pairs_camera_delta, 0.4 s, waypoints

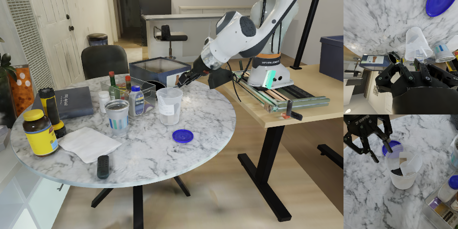R 50 -131 892, -52 39 76, -69 33 -65, 44. Camera 501, 0 -87 -49

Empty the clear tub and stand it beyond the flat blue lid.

position x=-13 y=+6 z=+8 rotation rx=+2.9 ry=+1.5 rz=+7.1 grip=+1
